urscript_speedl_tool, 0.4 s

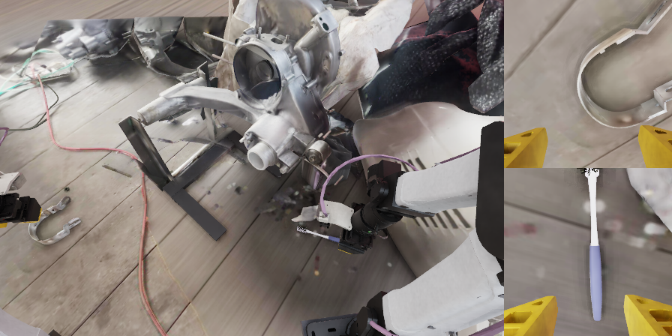R 272 633 193, -8 100 3, 31 0 95, 45. L -540 646 217, 0 100 -1, 98 0 21, 63. Camera 726, 5 86 51, 100 -6 0

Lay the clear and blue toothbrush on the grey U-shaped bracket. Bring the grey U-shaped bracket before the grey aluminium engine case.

speedl(in_tool([-0.002, 0.015, 0.096, 0.01, -0.01, -0.04]), a=5) # right
rq_move(136) # right
speedl(in_tool([0.019, -0.021, 0.088, -0.01, 0.01, 0.04]), a=5) # left
rq_move(85) # left
